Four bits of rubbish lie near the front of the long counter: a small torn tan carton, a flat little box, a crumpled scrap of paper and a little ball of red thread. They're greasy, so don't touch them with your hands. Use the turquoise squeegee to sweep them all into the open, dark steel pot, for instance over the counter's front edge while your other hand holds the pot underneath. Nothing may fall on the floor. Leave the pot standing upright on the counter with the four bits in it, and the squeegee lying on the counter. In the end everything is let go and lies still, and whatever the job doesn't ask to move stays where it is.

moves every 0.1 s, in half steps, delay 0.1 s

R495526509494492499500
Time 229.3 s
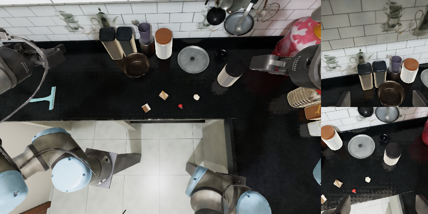C573 R562588301509587548598501481088 L409590326512554584599502484087

R480598526475474496500
R454688539454450492500
R426758527437430489500
R411774499435422489500
R416742472441428490500
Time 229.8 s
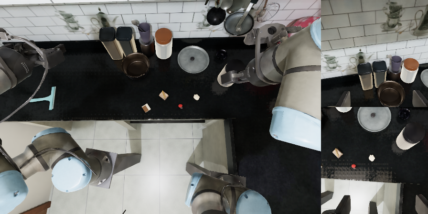C573 R553623306502597522599495515088 L409590326512554584599502484087

R441662466460450493500
R472572481481476497500
R493516495496494499500
hold
hold
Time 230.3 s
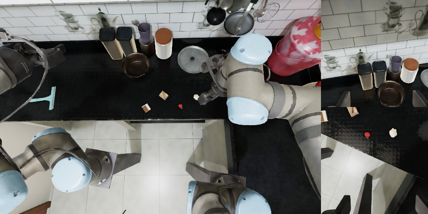C573 R543649301502600500590498543088 L409590326512554584599502484087

hold
hold
R495502509502498502500
R485504531503490504500
R469512564504478510500
R449522600506464513500
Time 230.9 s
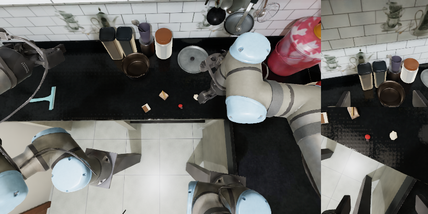C573 R542650305501600501589498546088 L409590326512554584599502484087

R429534628509454517500
R408550648511446518500
R390568659512440520500
R373588665514434522500
R358608661518428523500
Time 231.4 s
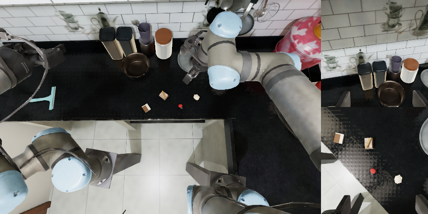C573 R523660336486599507564504577088 L409590326512554584599502484087

R344628651520426523500
R334646633523426524500
R331658611522428522500
R334664584524432522500
R340664559524436520500
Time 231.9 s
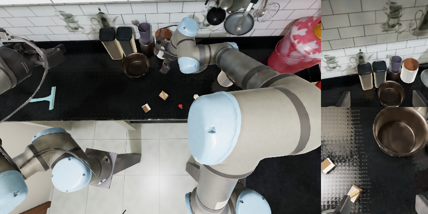C573 R486692368463593508510495599088 L409590326512554584599502484087

R354658536524442520500
R373642516522448519500
R399620504517458515500
R424592495512470510500
R455558496507482507500
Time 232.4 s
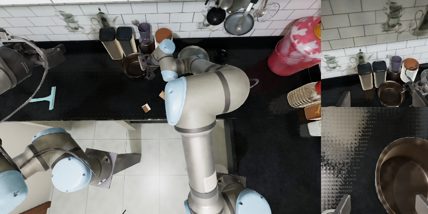C573 R457724374447585505472477593088 L409590326512554584599502484087

R479526496505492503500
R496506499
hold
hold
hold
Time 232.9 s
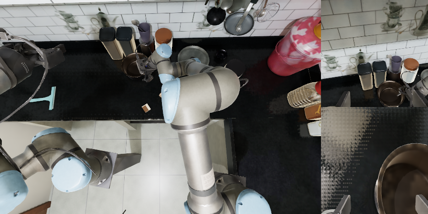C573 R452729374445584504467474591088 L409590326512554584599502484087

L492510503499500504500
L471540509498496514500
L439582513495494531500
L407620512492492544500
L379644503487492551500
L363656485483490554500
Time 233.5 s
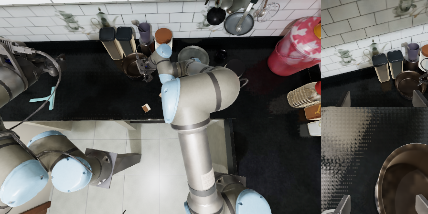C573 R452729374445584504467474591088 L397606328498558582597522487087

L360654466478492550500
L372636453477492545500
L394610452480494534500
L435570463486496523500
L471532483494500509500
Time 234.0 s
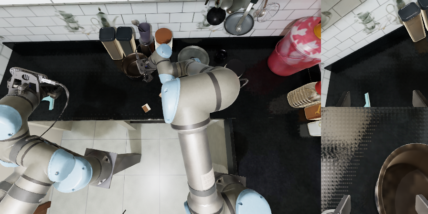C573 R452729374445584504467474591088 L369636320472564571584552487087

L493508497
hold
hold
hold
hold
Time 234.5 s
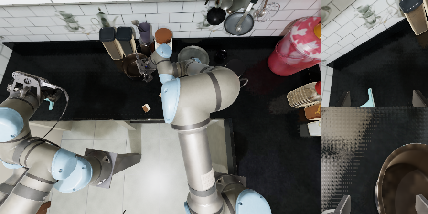C573 R452729374445584504467474591088 L367639319470565570583554486087

L500500500498500502500
L497496505495500505500
L492490512491502508500
L485486521486506513500
L481486528480508516500
L476486537475510519500
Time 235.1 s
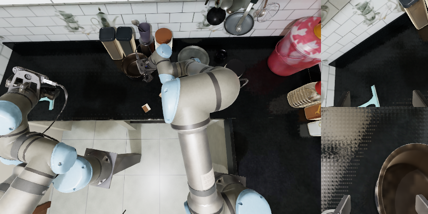C573 R452729374445584504467474591088 L365638321468568566579558480087

L468490546471512519500
L459498556467516520500
L448508564465518520500
L438520572463518519500
L424536576460520517500
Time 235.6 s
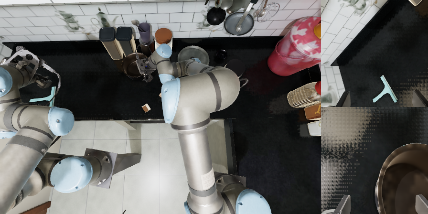C573 R452729374445584504467474591088 L356637333463577552566561457087

L409554581458522514500
L394574580457524512500
L381596574457526508500
L371616563458526503500
L361632551459526499500
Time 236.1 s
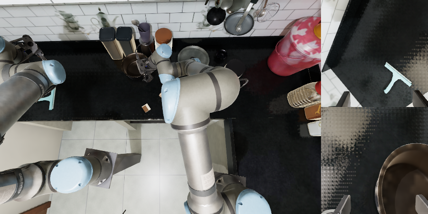C573 R452729374445584504467474591088 L333653350463588531550547427087

L354648536463526496500
L351662518464528494500
L354674499468528491500
L361678482472526489500
L370680466476524488500
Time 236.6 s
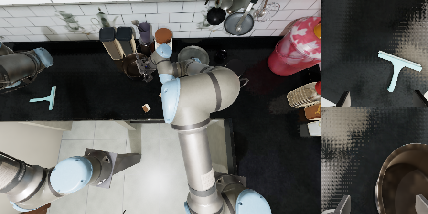C573 R452729374445584504467474591088 L300689355472595511533521408087

L383674456480522487500
L399664447481522487500
L415648444486518488500
L431630445488516490500
L447608452492512491500
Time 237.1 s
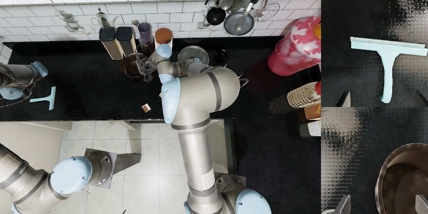C573 R452729374445584504467474591088 L276727344482598501518504402087

L463580464495510493500
L478548478497506494500
L490520492
L498504498
hold
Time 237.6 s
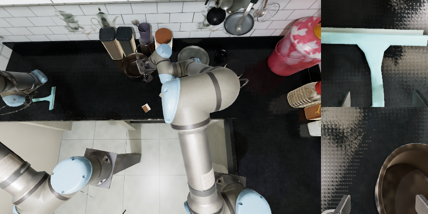C573 R452729374445584504467474591088 L269741338487599498512500401087

hold
hold
R494510501500500500471 L500508502500500500474
R488520500500500500471 L501518504500498500474
R482530499500500500472 L501524506500498502475
R481532497498500500486 L501522506500498502490
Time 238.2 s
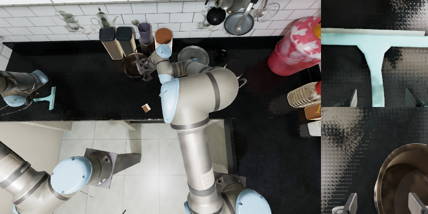C573 R451730374445584504467474591066 L269743338487599498513499401066

R482532499 L501522504
R481532497 L501524504
R481534497 L501524506500498500500
R481532497 L499522506
R484532499500500500485 L499520504500498500485
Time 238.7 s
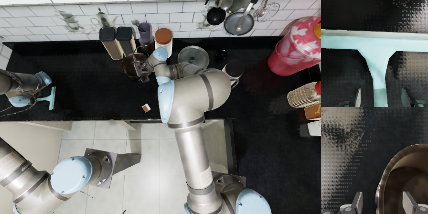C573 R447736374445584504467474591059 L270748339486599498514500401062

R484532499500500500485 L498520502500498500485
R489522498500500500460 L500512500500498500460
R493512497500500498460 L500506500500500500460
R500506498500500498460 L500500500500500500460
R500504498500500500472 L500500500500500500469
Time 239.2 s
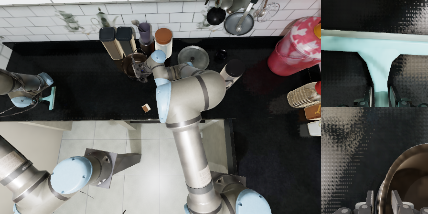C573 R445741374445584504467474591021 L270751339487599497515499401025

R500502500500500500486 L500500500500500500480
R500502498500500500488 L500500500500500500480
R500502500500500500488 L500500500500500500480
R500502500500500500488
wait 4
R500492500 L500490500
R500482500 L500480500
R499450470 L500446500
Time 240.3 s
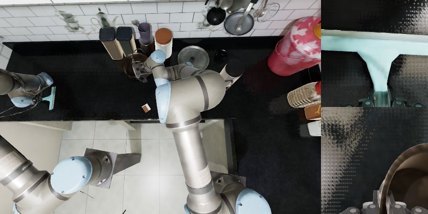C573 R445740374446584504467474591012 L270750339487599497515499401020

R500420441 L498420502
R497436450 L498436502
R499470482 L498472502
hold
hold
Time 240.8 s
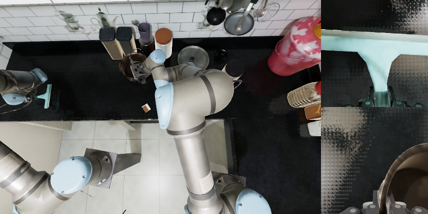C573 R445730367446584504467474591012 L270740339487599497515499401020

hold
R500500490500498500490
R503502461500490498490
R506500420501478496490
R511496376501466494490
R518494338503458493490
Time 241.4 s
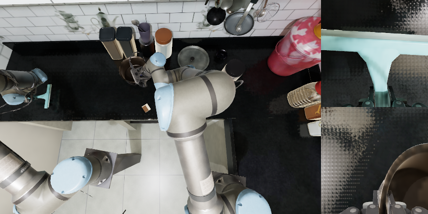C573 R446731357447585499459475588012 L270740339487599497515499401020

R529492306501452494490
R537488280503446495490
R547486260501440496490
R557482246500438498490
R566478243498438500490
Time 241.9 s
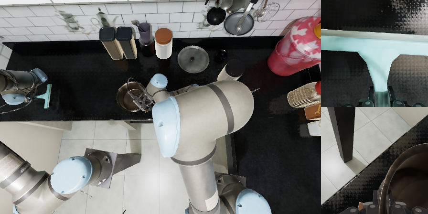C573 R454730309455587479426477563012 L269740339487599497515499401020

R573474247496442503490
R574474262497444505490
R572474286497452507490
R564476320497458507490
R551480365497470505490
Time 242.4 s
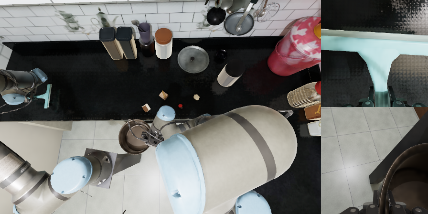C573 R471724254467585459407476526012 L269740339487599497515499401020

R530488418496480503490
R514494463498492502490
R503498491
hold
hold
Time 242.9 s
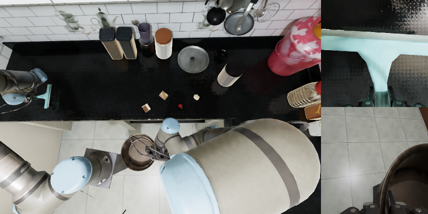C573 R476722239470584454405474515012 L269740339487599497515499401020

hold
R497504507
R495520517500504500490
R492546534500510500490
R490572548500514498490
R490596559500516498490
R492616558500518500490
